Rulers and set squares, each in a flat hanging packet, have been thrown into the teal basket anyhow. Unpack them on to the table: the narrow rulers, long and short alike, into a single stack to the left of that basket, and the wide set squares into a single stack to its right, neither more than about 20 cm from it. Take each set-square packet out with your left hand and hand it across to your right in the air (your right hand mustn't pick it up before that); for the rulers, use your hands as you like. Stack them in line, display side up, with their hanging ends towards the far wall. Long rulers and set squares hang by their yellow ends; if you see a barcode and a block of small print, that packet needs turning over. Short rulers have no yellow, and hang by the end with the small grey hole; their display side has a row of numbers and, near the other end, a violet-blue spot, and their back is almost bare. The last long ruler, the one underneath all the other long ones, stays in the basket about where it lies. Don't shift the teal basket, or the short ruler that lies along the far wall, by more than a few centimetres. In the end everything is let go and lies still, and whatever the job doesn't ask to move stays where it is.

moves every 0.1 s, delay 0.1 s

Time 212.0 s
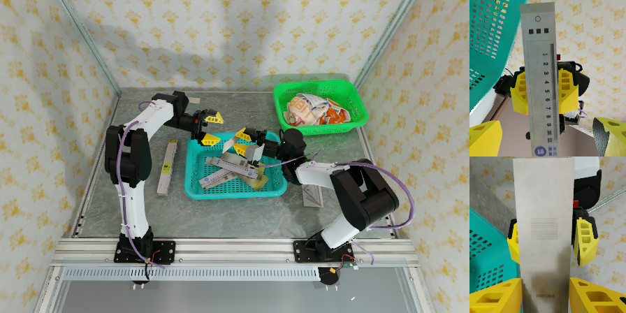C560 R501662359404499530516415550035 L490662369597510478519414547065

R500488498504500503500 L499498499
R500492498503500502500
R501495499
R501497499 L500502501
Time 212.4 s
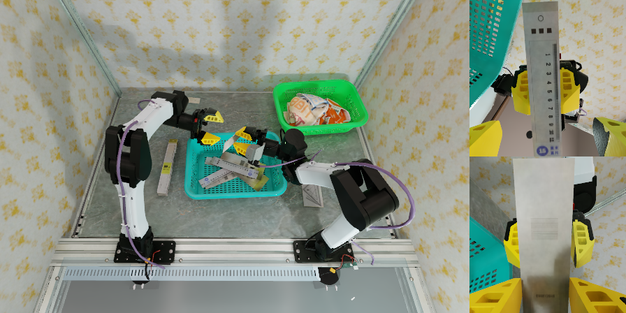C560 R501659359404496529518414547035 L490661368597510478519413546065

R501498499 L500503501
L500503501
L500503501
L500503501
L500503501
L500503501
L512504499500499501495
L522505497500499501495
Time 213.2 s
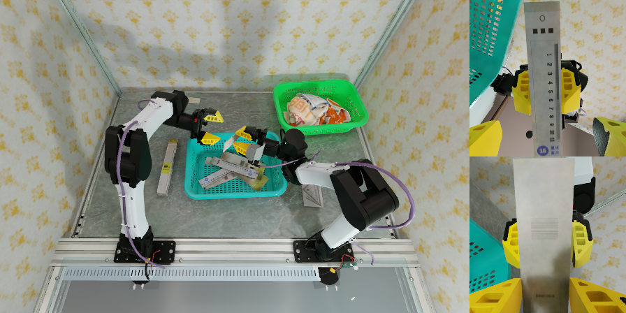C560 R501659359404495529519413547035 L490661368597510478519414547064

L529503495
L524495503506500500500
L521495509508498500500
R500502500 L517499509507497500500
